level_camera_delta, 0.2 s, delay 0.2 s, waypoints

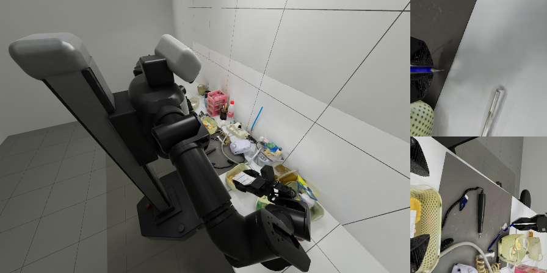R 186 666 347, -53 53 66, 78 0 62, 81. L -94 779 861, 26 94 -21, 63 0 78, 8. Camera 810, 0 71 70, 100 0 0

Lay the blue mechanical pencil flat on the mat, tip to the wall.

R500499501500500500501 L503489424498523499492
